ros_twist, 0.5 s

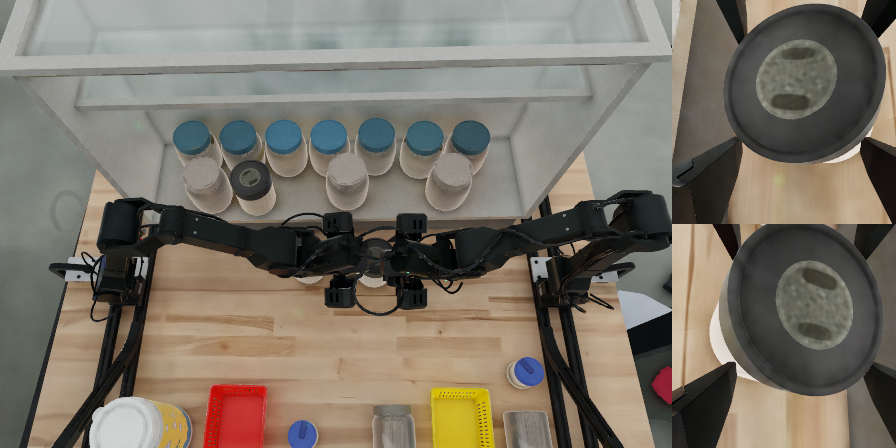R 57 -114 88, 36 48 -80, 91 0 41, 69. L 56 -39 90, 32 -56 -77, -93 -3 -36, 64. Camera -300 -21 1051, 41 3 -91, 1 -100 -2

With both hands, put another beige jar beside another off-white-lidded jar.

right_twist: {linear: {x: 0.000, y: -0.002, z: 0.050}, angular: {x: -0.03, y: -0.01, z: -0.01}}
right_gripper: {position: 0.068}
left_twist: {linear: {x: -0.001, y: 0.001, z: 0.047}, angular: {x: 0.00, y: 0.00, z: 0.00}}
left_gripper: {position: 0.062}
